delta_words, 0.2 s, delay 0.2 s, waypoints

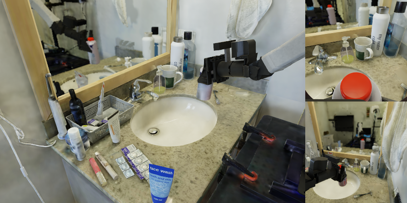R 215 342 767, -54 30 79, 83 2 56, 59. Camera 495, 0 50 86, 100 1 0

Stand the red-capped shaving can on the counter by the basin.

R left 26 up 14 near 69 tipaway 4 ccw 7 tipleft 2 close 41
